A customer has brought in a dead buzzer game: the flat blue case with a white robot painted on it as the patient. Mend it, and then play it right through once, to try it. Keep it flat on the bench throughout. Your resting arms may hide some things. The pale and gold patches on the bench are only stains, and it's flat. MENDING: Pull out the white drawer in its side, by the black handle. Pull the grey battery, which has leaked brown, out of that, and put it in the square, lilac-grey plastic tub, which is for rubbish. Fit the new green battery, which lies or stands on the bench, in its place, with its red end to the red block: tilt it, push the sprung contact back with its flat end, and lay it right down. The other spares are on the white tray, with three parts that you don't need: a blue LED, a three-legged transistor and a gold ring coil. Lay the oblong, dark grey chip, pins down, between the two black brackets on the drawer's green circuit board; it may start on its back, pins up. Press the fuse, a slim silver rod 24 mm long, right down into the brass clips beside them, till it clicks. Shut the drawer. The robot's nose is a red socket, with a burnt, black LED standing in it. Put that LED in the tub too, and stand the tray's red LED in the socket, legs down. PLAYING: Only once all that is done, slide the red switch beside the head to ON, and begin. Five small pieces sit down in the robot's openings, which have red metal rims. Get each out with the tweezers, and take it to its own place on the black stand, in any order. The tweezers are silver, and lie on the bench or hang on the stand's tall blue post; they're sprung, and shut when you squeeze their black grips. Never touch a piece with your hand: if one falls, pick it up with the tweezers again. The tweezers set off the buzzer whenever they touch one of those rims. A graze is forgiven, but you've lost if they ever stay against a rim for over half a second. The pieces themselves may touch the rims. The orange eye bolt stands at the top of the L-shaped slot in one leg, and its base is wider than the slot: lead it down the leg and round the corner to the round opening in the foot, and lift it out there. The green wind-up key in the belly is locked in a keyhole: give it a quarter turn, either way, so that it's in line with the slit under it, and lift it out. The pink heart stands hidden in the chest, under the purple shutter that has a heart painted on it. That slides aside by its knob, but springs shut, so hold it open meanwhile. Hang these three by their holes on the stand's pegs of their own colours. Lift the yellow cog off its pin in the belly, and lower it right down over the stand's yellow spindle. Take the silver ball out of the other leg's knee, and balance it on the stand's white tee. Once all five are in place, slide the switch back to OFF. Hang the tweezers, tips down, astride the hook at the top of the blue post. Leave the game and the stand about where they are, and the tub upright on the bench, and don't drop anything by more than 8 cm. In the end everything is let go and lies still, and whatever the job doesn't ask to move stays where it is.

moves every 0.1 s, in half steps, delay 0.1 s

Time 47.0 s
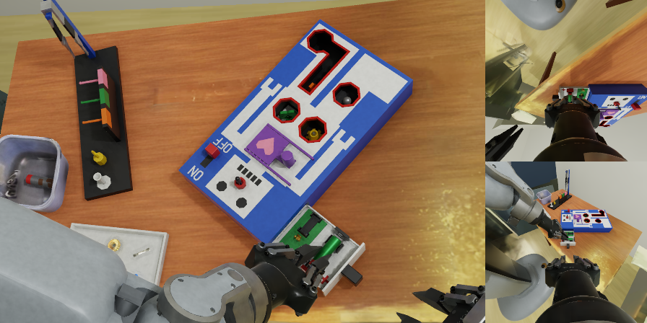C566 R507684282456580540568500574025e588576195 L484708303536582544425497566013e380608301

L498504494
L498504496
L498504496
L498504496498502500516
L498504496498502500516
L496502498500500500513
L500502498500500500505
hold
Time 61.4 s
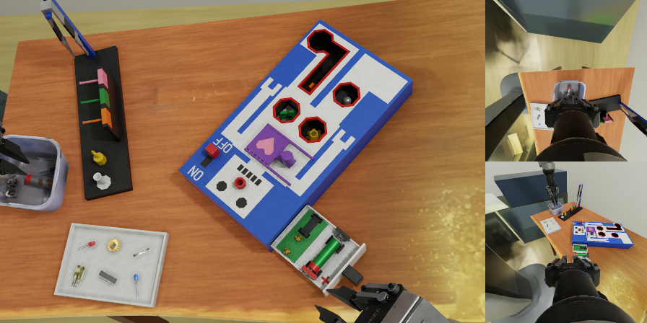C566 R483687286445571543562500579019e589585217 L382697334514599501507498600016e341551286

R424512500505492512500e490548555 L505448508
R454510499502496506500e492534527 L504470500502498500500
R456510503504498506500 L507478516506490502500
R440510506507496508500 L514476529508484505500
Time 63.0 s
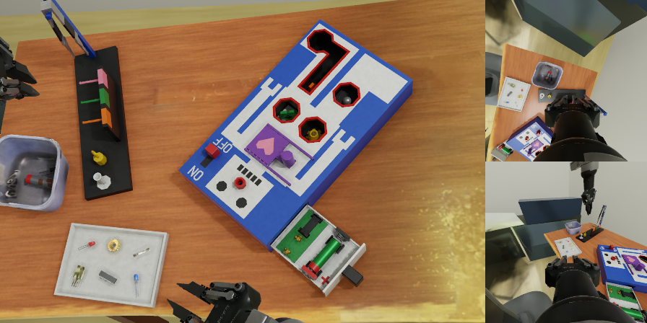C566 R439694290426550544551499586019e573615247 L391681356500597524466477591016e346546287

R426514506507496510500 L502502496497430482500e492512499
R456510505504498506500 L498500502499462492500
R472532502502498504500 L500502496497460492500
R472554506502498504500 L502502498495434484500e498506500
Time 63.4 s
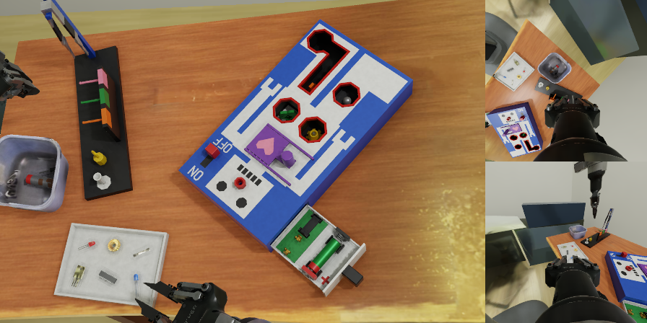C566 R428697291422544544549499587019e566624249 L392681356500597523431483571016e344548286

R468566500502498504500 L500502498497430484500e502500502
R484540499e479532494 L494500502497418484500
R498518498e495514488 L500498500496402478500
L510492525507430487500
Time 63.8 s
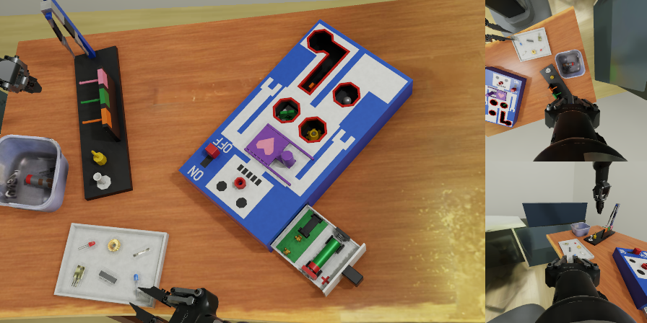C566 R424705291421542544548499588019e562629250 L393681355501598520401498515016e344550287

L522482553516464501500
L525486540512484501500
L519488539512486501500e513514513
L511488541512482503500e515516515
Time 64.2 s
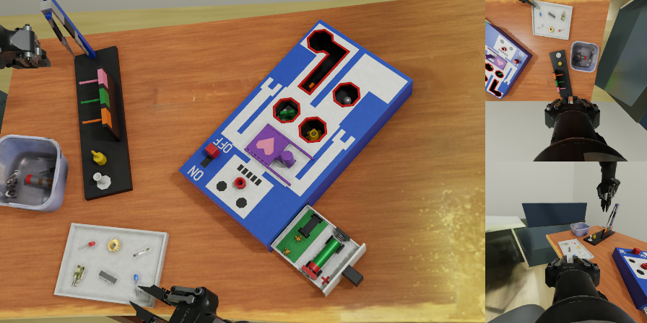C566 R424705291421542544548499588019e562629250 L396678364496596529400497496016e347551290

L523484540512482501500
L515498535510488501500
L506512528506492502500
L502516522504494500500
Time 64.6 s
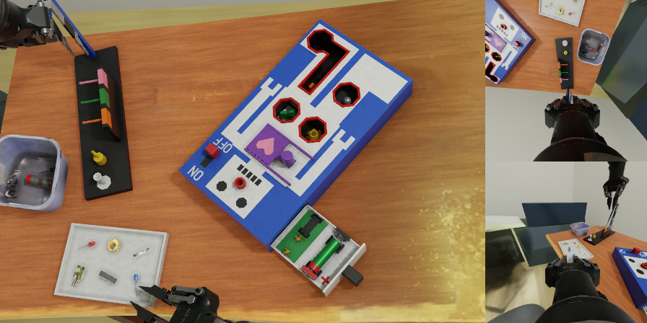C566 R424705291421542544548499588019e562629250 L399678371492593535401497486016e350554293

L503510520504494500500
L503508514
L503506510502498500500
L501506512502496500500
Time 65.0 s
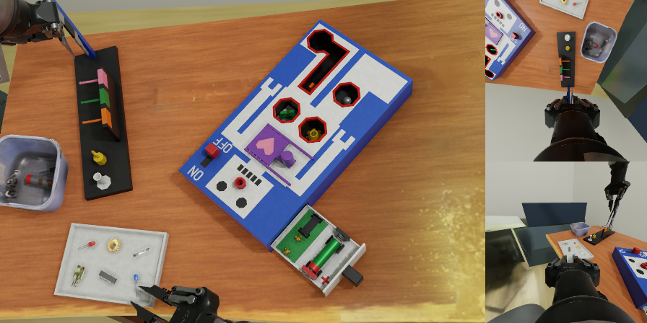C566 R424705291421542544548499588019e562629249 L400679375491593537401497484016e353556295

L503506512
L503506512502498500500
L501506508
L502504502
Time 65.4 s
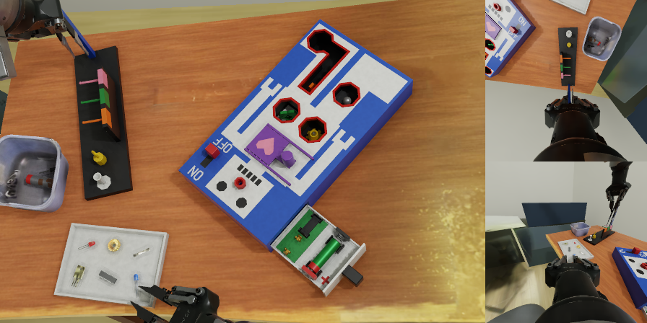C566 R424705291421542544548499588019e562629250 L400680377491592538402497482016e354557296

hold
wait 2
R481502511
R465506521
R460502523
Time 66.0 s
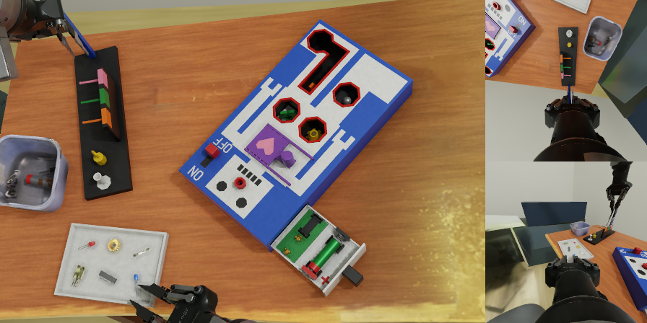C566 R421706293421543544548499588019e560631251 L400680377491592538402497482016e354557296

R479502514
R483502511500502500500
R481502511
R477500512
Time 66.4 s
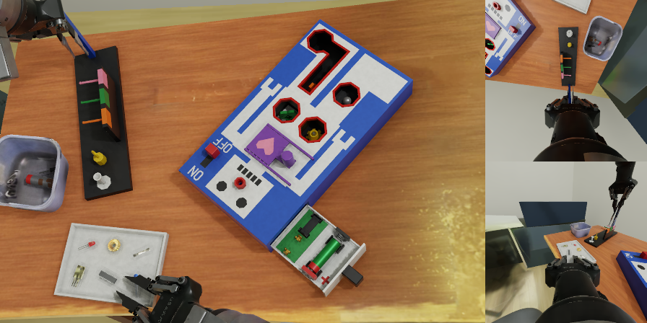C566 R417706295421543544549499587019e556633253 L400680377491592538402497482016e354557296

R483502511
R490502507
R492504505e494510494
R490506505e492512495
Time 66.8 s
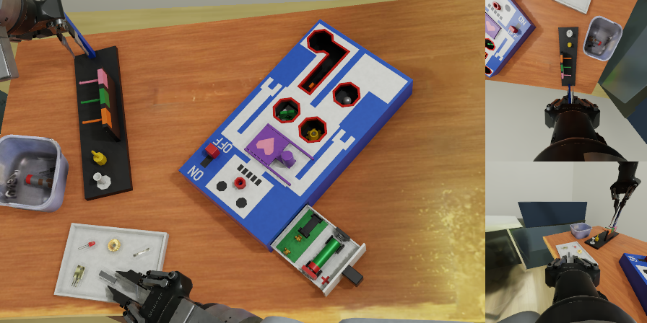C566 R415707297421543545549498587019e554634254 L400680377491592538402497482016e354557296

R488506505
R490502503
R492502501
R492504501
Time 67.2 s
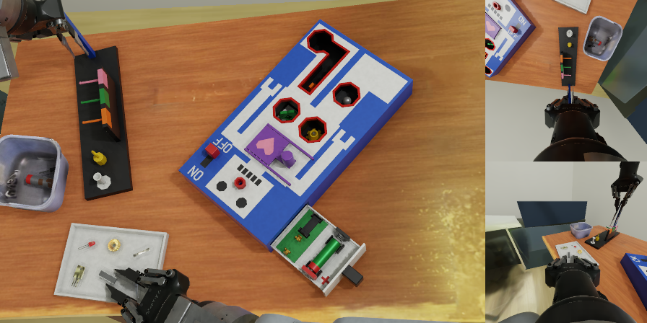C566 R414708298421543545549499587019e553636254 L400680377491592538402497482016e354557296

R494504500
R498504500
hold
hold
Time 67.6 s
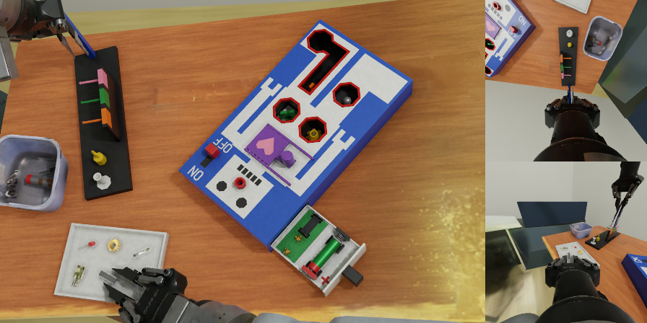C566 R413708298421542545549499587019e552636254 L400680377491592538402497482016e354557296

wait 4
R500502498498500498490
R500502498498500498490
R500502496500500500492
R500502496
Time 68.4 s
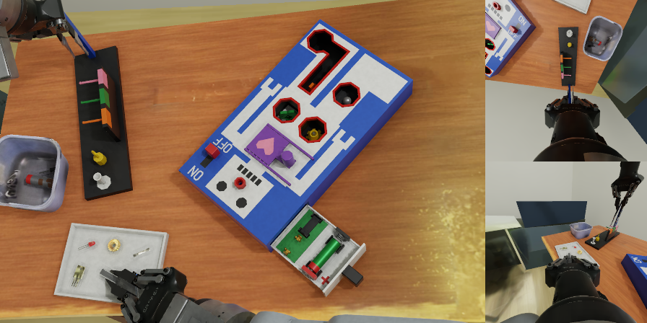C566 R413708298421543545549499587009e552636254 L400680377491592538402497482016e354557296

R500502496
hold
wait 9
R500492498
R500482498
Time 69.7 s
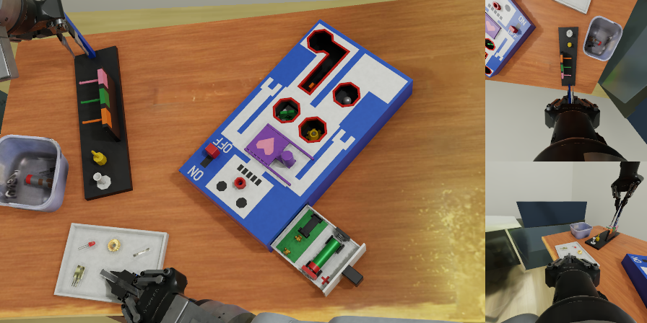C566 R413708298421543545549499587008e552636254 L400680377491592538402497482016e354557296

R500466502506496496500
R499452510516494493500
R495460510549474478500
R496480504577456460500
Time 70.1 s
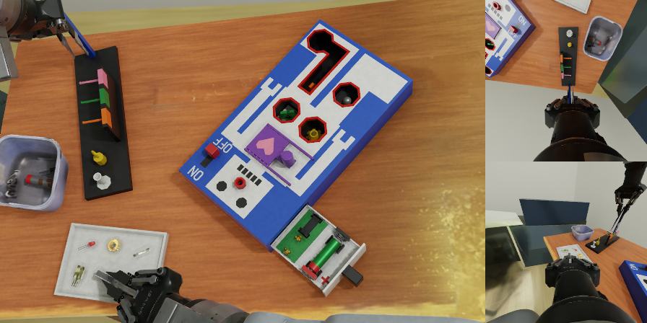C566 R413703297421543544540480590008e553633257 L400680377491592538402497482016e354557296

R498490506587452453500e489470545
R494488504587450453500e485470543
R496492502585452454500
R494490504587450453500
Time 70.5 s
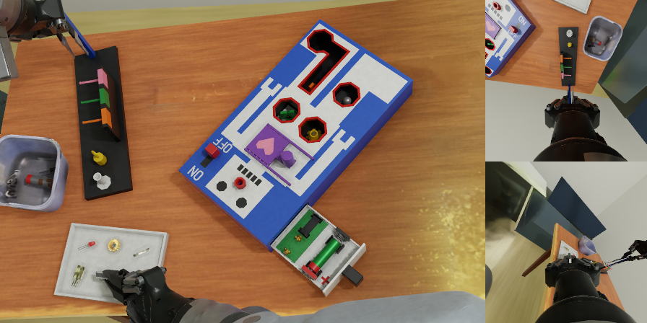C566 R414704297422544544492423563008e550625267 L400680377491592538402497482016e354557296

R494490500587450453500
R494492500587450451500e457446565
R494494498585448452500e450448560
R496494500585450452500
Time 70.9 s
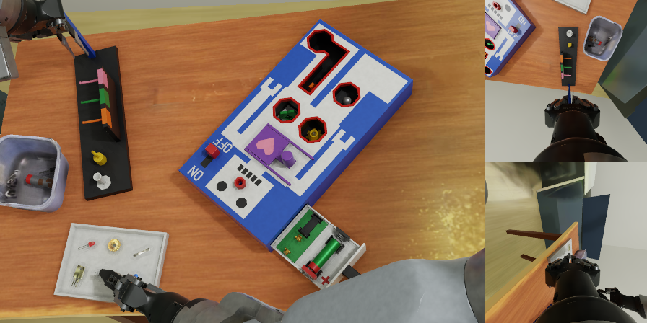C566 R414704297422544543449414496008e541616280 L400680377491592538402497482016e354557296

R496492502587450451500
R496494498585450452500
R498496502587450451500e443458540
R496494502587450451500e431454541
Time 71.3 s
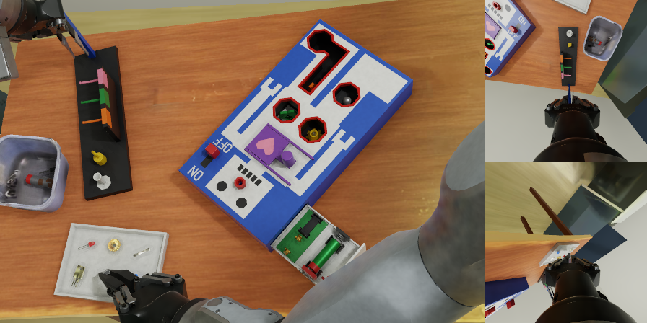C566 R414704298422545543439460432008e531608289 L400680377491592538402497482016e354557296

R496494502563464463500
R492488503538476477500
R494498500521486488500e516508493
R494506502512492495500e539532479
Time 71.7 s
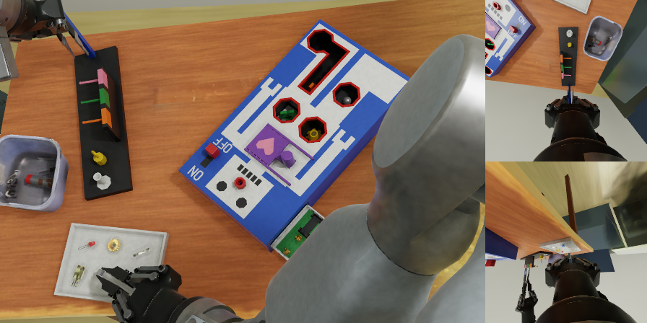C566 R413703298422545543451498413008e523603293 L400680377491592538402497482016e354557296

R502514506504500498500
R496508506504500498500
R496508504e530530478
R494508502e542540469
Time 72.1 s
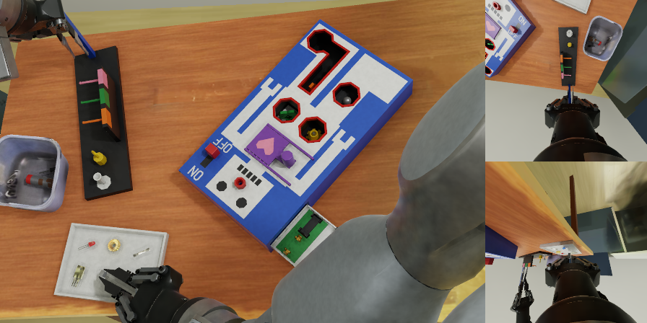C566 R413706298422546543452501412008e528608290 L400680377491592538402497482016e354557296

R500510506
R498504506
R498500504e519516485
Re519514485
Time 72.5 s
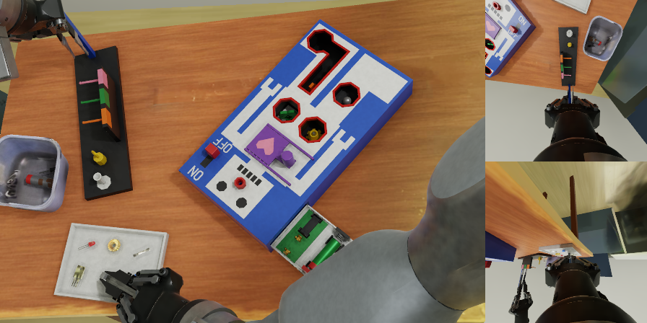C566 R414708298422546543452500412008e532612287 L400680377491592538402497482016e354557296

R500498504
R498498504
R498498504
hold
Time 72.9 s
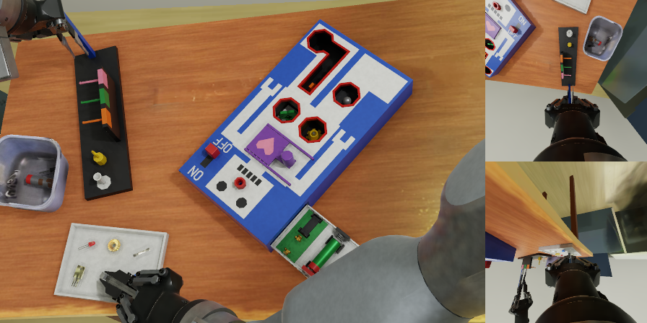C566 R414708298422546544451500413008e534614285 L400680377491592538402497482016e354557296

hold
hold
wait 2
R500500500500498500505
R500500500500498500505
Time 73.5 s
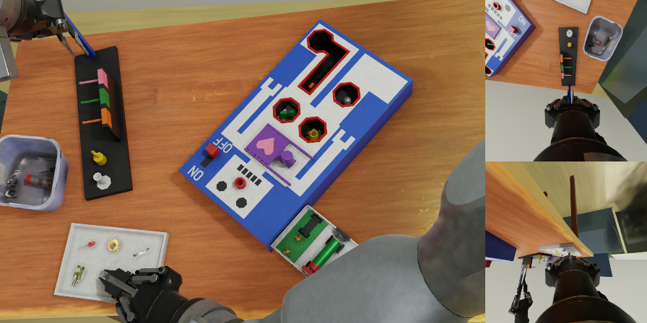C566 R413708298422546543452500412009e534614285 L400680377491592538402497482016e354557296

hold
hold
hold
hold
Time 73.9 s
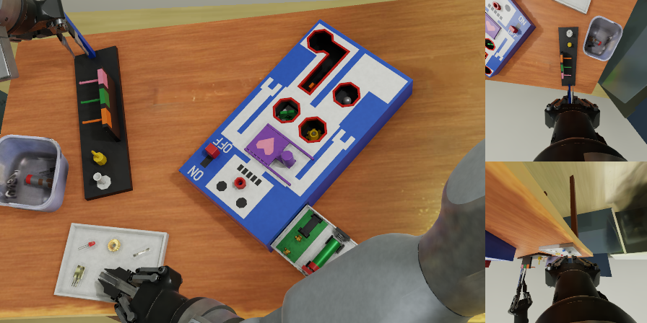C566 R413708299422546543452500412012e534613285 L400680377491592538402497482016e354557296

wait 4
R500482498500500500506
R500464500500500500506
R500458500e525490492
R498462500e527496490
R498478498464522523500
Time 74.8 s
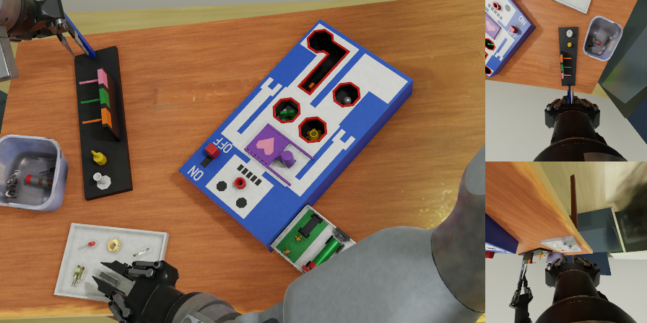C566 R414701299422546543452501412017e539612283 L400680377491592538402497482016e354557296

R496492494427542544500
R498498498414550551500
R498494500414550551500e559576407
R498492504415550548500e554580396
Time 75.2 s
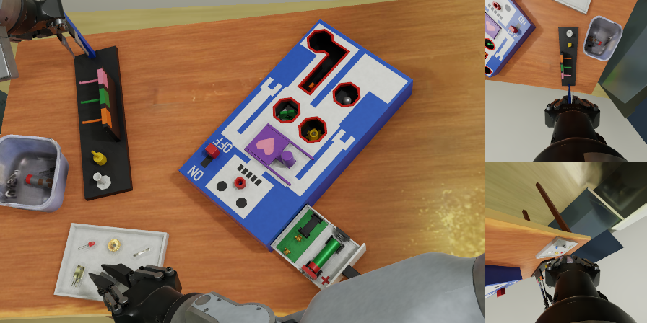C566 R413701298421545542438440449017e547621273 L400680377491592538402497482016e354557296

R500496500413552549500
R498494500414552551500
R498496498414550551500
R500496502416550550500
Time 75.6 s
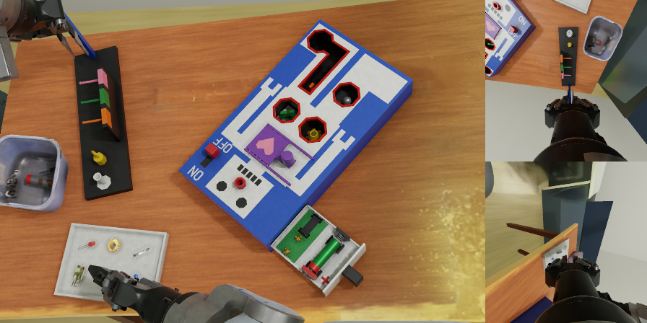C566 R413700297421545542461410521017e554634254 L400680377491592538402497482016e354557296

R498496502415550548500e501558404
R500500502413550549500e493558400
R500500502414550551500
R502500504415552548500
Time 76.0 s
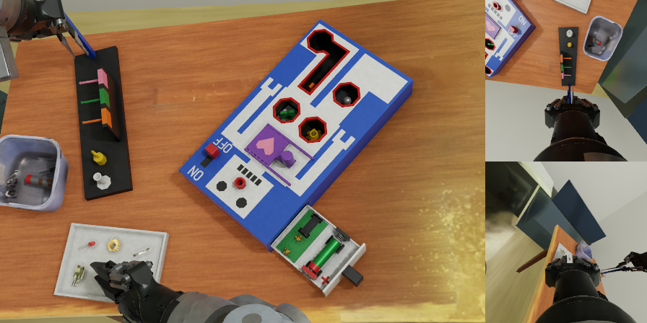C566 R412699297421543543509438578017e553644237 L400680377491592538402497482016e354557296

R500498502415550548500
R498496500414550551500
R498498502414550551500e452544399
R500500502413550549500e442544394
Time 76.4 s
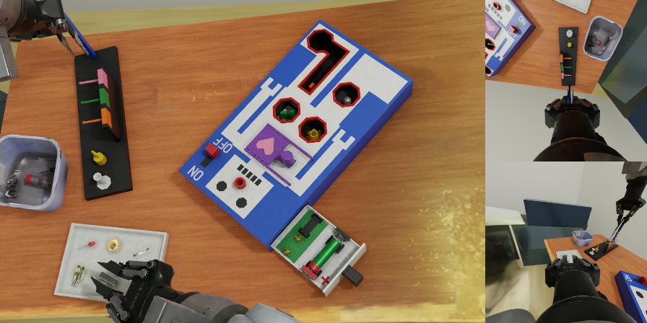C566 R412699298421543544551505586017e547651221 L400680377491592538402497482016e354557296

R500500500413552549500
R506492502453524512500
R508484495488494479500
R506466504504484470500
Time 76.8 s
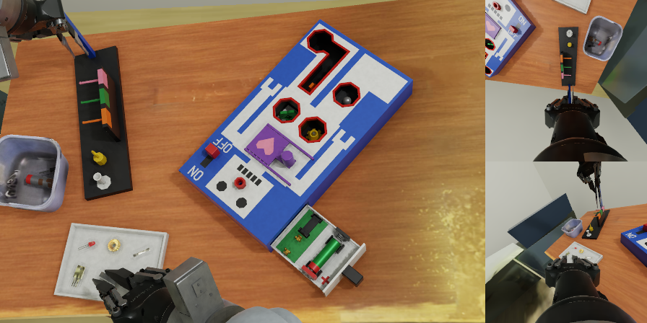C566 R414699298425553540564539566017e541655214 L400680377491592538402497482016e354557296

R504468500504482468500e528476606
R502474496504480468500e557438676
R508482499505478465500
R512494497505478464500
